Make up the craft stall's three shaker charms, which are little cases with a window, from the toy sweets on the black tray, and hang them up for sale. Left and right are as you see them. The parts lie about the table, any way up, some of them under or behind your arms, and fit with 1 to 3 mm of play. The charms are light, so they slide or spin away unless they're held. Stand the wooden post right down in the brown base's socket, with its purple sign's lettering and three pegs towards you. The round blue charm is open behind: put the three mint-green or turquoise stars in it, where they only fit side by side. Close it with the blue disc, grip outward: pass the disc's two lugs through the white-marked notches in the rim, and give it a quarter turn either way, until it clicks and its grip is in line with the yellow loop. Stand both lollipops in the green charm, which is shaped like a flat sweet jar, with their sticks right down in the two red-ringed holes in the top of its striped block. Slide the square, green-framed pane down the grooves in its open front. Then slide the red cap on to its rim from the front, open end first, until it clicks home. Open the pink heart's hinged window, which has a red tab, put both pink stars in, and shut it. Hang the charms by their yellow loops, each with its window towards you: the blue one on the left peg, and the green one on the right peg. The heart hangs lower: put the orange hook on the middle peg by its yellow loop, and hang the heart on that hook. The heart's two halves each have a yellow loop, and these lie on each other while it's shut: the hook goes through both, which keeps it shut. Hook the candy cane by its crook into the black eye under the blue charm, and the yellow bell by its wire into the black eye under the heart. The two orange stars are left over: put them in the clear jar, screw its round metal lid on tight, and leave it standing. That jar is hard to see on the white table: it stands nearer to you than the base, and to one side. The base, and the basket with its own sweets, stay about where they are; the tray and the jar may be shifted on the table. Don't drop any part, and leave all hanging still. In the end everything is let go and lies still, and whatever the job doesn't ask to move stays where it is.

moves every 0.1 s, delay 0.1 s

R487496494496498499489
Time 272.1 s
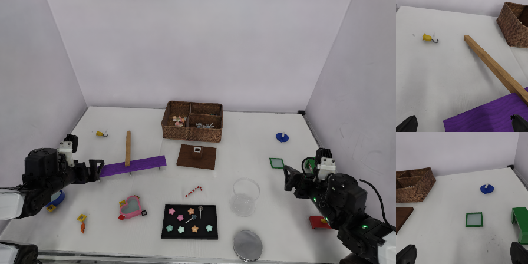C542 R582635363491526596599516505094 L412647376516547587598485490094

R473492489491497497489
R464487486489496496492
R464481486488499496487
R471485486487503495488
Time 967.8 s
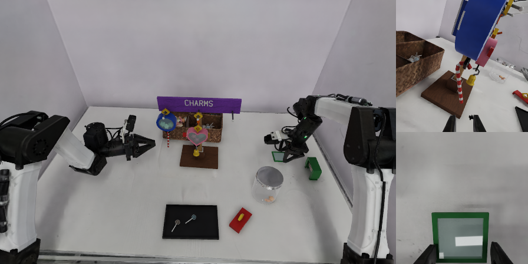C542 R586662399475597499501501600053 L465643396596504527526466410016

R512502474499475499500
R512504471498474499500
R511502471499474499500
R509505478500480499500
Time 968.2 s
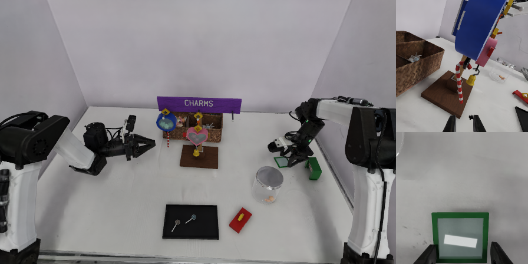C542 R589665394476597492477503597053 L465643396596504527526466410016

R507507483501487499500
R506506490502492499500
R505505495502495500500
R504502498503497500500
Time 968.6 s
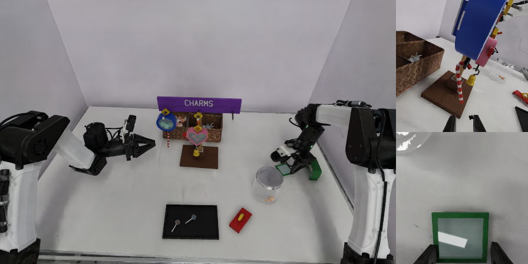C542 R590669390476596488467504594053 L465643396596504527526466410016

R504503498
R503506496
R503507495
R503509495
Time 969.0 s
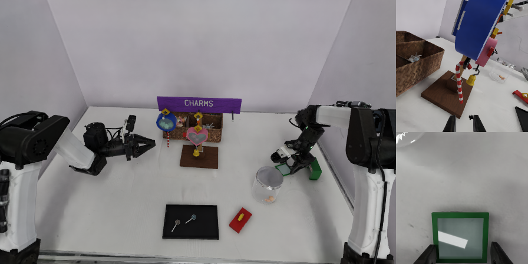C542 R590670391476597489466502594053 L465643396596504527526466410016

R503506495
R503505495
R503504494
R503504494
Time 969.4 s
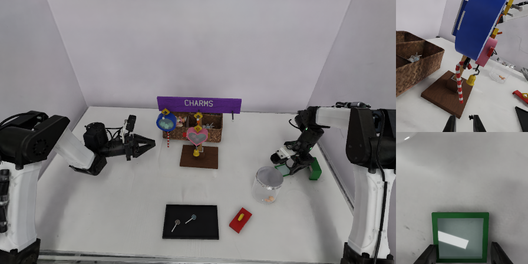C542 R590671391477597490466501594053 L465643396596504527526466410016

R503504493
R503503493
R503502494
R502500497
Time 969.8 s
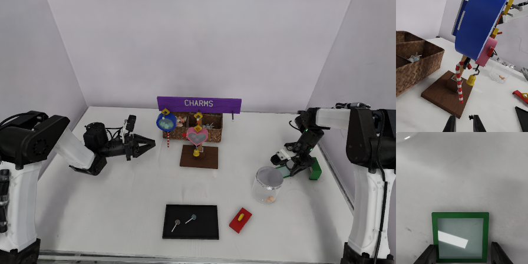C542 R591672390476597490465502594053 L465643396596504527526466410016

R502500497
R501500497
R501499497
R501499497
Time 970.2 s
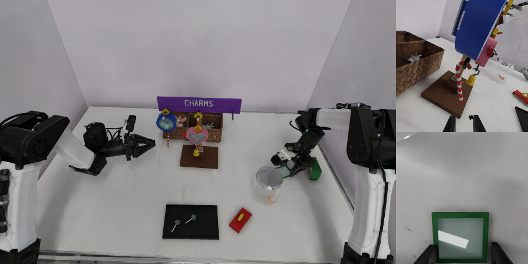C542 R591672390476597490465501594053 L465643396596504527526466410016

R501499497
R501499498
R501499498
R501499498
R501499498
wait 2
R500499499499500500517
R500499499499500500517
R499500501500500500512
